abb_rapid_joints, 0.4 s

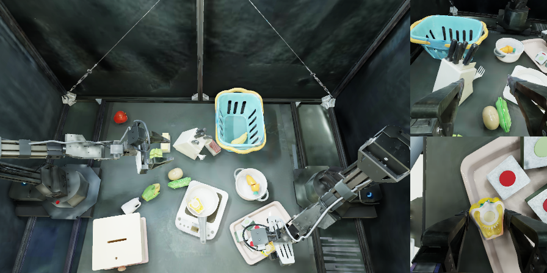R joints 40 -4 58 1 12 34, -196 -246 19, -26 29 -92, 96 14 -23, 44. L joints 19 -21 60 22 -22 -22, 97 97 197, 18 -93 -33, -98 -21 7, 60. Camera -254 -9 1002, 45 -2 -89, 0 -100 2
T_ROB_R: MoveAbsJ [39.6,-3.7,57.7,0.8,12.3,34.0], vmax, fine, tool0;
T_ROB_R: g_MoveTo 44.4;
T_ROB_L: MoveAbsJ [19.3,-20.7,59.9,21.8,-21.7,-22.2], vmax, fine, tool0;
T_ROB_L: g_MoveTo 60.0;

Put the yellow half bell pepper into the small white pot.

T_ROB_R: MoveAbsJ [35.6,-21.0,55.4,-1.0,32.5,35.8], vmax, fine, tool0;
T_ROB_R: g_MoveTo 0.0;
